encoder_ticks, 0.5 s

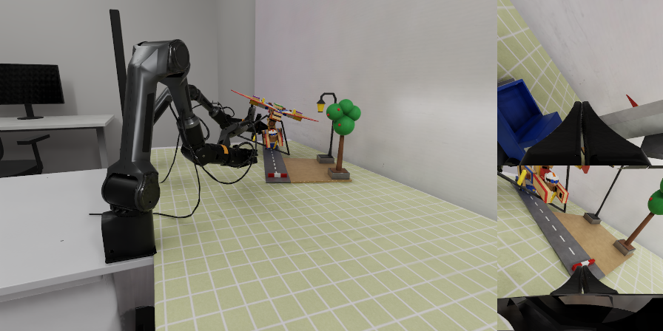R joints 47 107 -33 26 -57 -33, 358 -40 83, 88 39 -27, 48 -79 39, 0. L joints 21 136 -90 49 -45 -101, 622 392 106, 96 -22 -16, 3 -47 88, 0. Camera 32 -842 319, 35 89 -28, 93 -36 1
2586,3264,1669,2348,1394,1677,0,2290,3600,1020,2609,1541,894,0

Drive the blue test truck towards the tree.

2586,3264,1669,2348,1394,1677,0,2210,3531,1160,2470,1516,1023,0
